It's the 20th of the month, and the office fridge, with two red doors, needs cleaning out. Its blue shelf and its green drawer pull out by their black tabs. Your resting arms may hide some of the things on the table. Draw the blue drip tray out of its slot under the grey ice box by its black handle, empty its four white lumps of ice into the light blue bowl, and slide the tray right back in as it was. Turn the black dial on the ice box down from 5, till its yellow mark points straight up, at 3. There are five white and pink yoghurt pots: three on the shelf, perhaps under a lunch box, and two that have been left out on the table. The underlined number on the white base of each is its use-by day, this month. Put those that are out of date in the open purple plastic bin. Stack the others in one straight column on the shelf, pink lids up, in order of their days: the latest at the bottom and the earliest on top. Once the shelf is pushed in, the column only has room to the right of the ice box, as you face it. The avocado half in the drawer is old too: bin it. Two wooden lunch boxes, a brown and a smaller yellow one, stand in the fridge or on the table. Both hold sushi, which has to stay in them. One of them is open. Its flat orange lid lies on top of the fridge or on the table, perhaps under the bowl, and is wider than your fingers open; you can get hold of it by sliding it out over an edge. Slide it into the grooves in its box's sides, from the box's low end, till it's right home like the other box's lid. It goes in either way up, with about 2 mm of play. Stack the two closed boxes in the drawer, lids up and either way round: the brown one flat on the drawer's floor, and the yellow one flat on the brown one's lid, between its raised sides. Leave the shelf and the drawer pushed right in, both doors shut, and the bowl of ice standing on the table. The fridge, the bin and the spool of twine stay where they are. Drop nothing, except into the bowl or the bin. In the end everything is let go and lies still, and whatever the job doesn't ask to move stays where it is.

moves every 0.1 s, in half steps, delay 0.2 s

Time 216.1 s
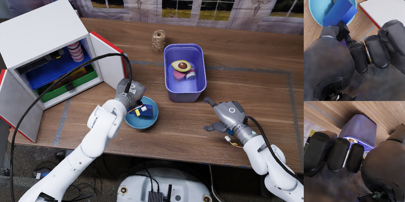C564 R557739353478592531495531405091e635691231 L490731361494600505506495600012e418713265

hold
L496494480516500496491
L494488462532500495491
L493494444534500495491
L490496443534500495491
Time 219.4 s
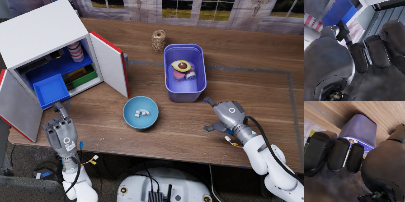C564 R557739353478592531495531405091e635691231 L419714350446514583488401509012e432717217

L472496523504496502491
L482498522
L488498519e511510513
L489500515e515510511
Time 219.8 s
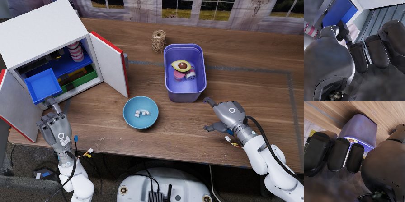C564 R557739353478592531495531405091e635691231 L414713355444510582488401504012e433719222

L489500513
L491500513
L493500513
L491500513
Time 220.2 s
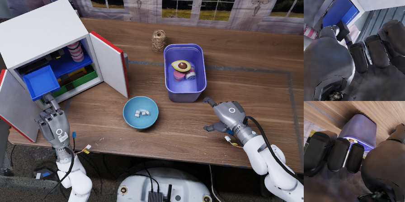C564 R557739353478592531495531405091e635691231 L412713358444510582488401504012e434721225

L493500509
L496500504
Le510504499
Le510504499
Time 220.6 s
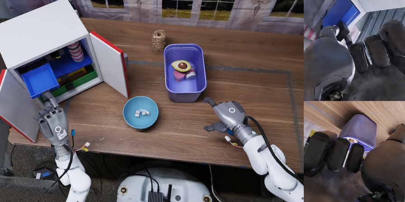C564 R557739353478592531495531405091e635691231 L411713359444510582488401504012e434721226

hold
hold
hold
L498498504502498502491
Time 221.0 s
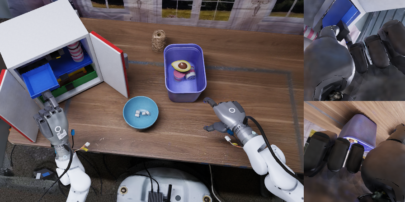C564 R557739353478592531495531405091e635691231 L411713359444510582488401504012e435722227

L497496510
L495494511504498502491
L493496511
L491500511
L495500509
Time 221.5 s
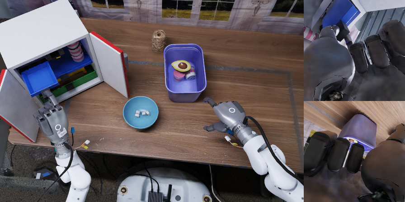C564 R557739353478592531495531405092e635691231 L410713361443508582489401502012e435722229

L495498509
L493498511e511506509
L493500513e513508511
L491500513
